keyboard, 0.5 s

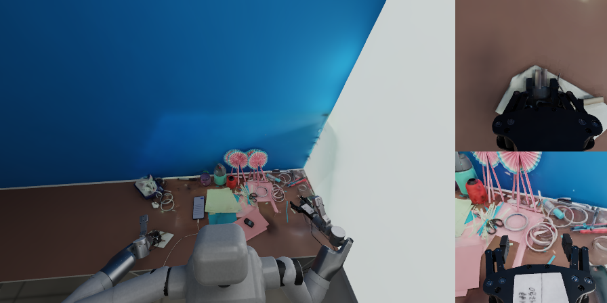R 392 979 502, -42 28 86, 90 2 43, 70. L -458 1165 385, -18 82 54, 95 0 31, 23. Camera 1189, 0 74 67, 100 1 0

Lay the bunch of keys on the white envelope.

L> z14
